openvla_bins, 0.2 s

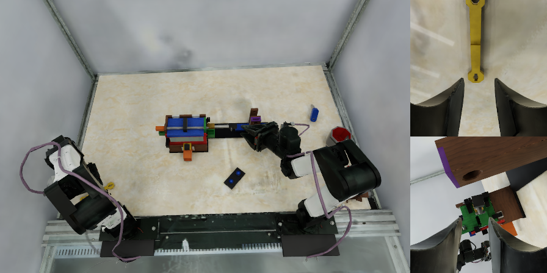R 152 -25 992, -55 -52 66, 2 78 63, 34. L -395 175 969, -13 59 80, -50 -73 46, 37. Camera 963, -4 -51 -86

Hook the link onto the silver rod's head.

128 127 128 128 128 128 95 128 128 128 128 128 128 102
